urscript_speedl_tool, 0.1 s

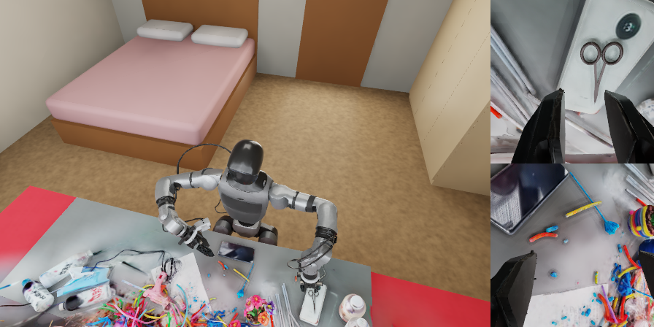R -139 996 514, 69 70 -19, 33 -53 -78, 78. L 231 1032 370, 10 97 -21, 98 -13 -12, 30. Camera 1141, 0 71 70, 100 0 0

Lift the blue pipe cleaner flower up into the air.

speedl(in_tool([0.000, 0.000, 0.000, 0.00, 0.00, 0.00]), a=5) # right
rq_move(0) # right
speedl(in_tool([-0.002, -0.035, -0.020, 0.02, 0.00, 0.08]), a=5) # left
rq_move(158) # left
